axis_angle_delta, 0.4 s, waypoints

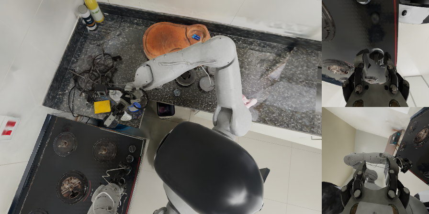R 405 59 381, 1 99 10, 24 9 -97, 54. L 254 311 36, 2 -2 -100, -100 -9 -2, 39. Camera 197 -8 1010, 11 -17 -98, -83 -56 0

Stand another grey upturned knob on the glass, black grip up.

right position: 0.0 0.0 0.0; rotation: 0.26 0.03 -0.97 0.1; gripper: 5.5
left position: -0.5 0.3 -2.7; rotation: 0.71 0.70 0.00 1.5; gripper: 2.7
